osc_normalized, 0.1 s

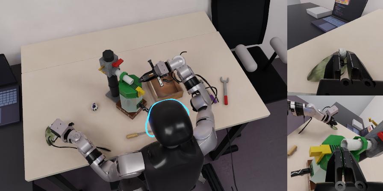R 332 2 232, -8 96 -27, 86 20 47, 0. L 322 417 60, 69 66 -29, 70 -71 3, 12. Camera -237 159 1067, 50 -15 -85, -29 -96 0

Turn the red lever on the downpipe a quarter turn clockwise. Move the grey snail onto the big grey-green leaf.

[0.000, 0.000, 0.000, 0.000, 0.000, 0.000, 1.00, -0.008, 0.010, -0.054, 0.007, 0.005, 0.014, 1.00]
